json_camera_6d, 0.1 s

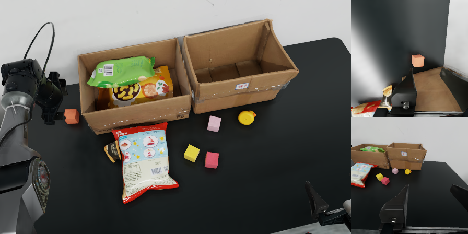R 346 144 605, -19 -64 74, 97 -23 5, 100. L -331 -33 800, -2 26 96, -2 -96 26, 65. Camera 800, 0 -45 -89
{"right": {"position": [0.346, 0.144, 0.605], "rotation": [-0.134, -0.734, -0.666, 0.972, -0.227, 0.055], "gripper": 0.100}, "left": {"position": [-0.331, -0.033, 0.800], "rotation": [-1.000, 0.018, -0.024, -0.024, -0.965, 0.263], "gripper": 0.065}}

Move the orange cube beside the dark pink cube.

{"right": {"position": [0.346, 0.144, 0.605], "rotation": [-0.134, -0.734, -0.666, 0.972, -0.227, 0.055], "gripper": 0.100}, "left": {"position": [-0.330, -0.032, 0.803], "rotation": [-1.000, 0.019, -0.021, -0.024, -0.963, 0.269], "gripper": 0.065}}
